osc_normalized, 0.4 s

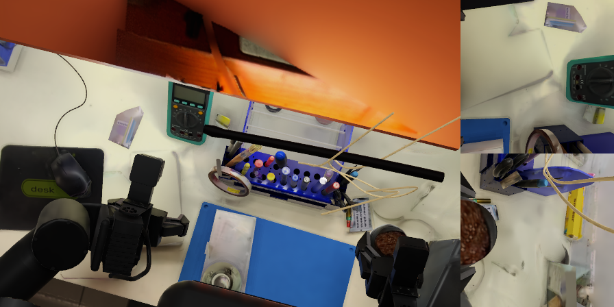R 300 -243 134, 71 2 -70, 9 -99 6, 73. L 244 192 114, 34 0 -94, 0 -100 0, 107. Camera 163 20 1192, 20 6 -98, 26 -97 0

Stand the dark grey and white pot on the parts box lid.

[-0.175, 0.091, 0.128, 0.015, 0.037, 0.062, -0.11, 0.000, 0.000, 0.000, 0.000, 0.000, 0.000, -1.00]
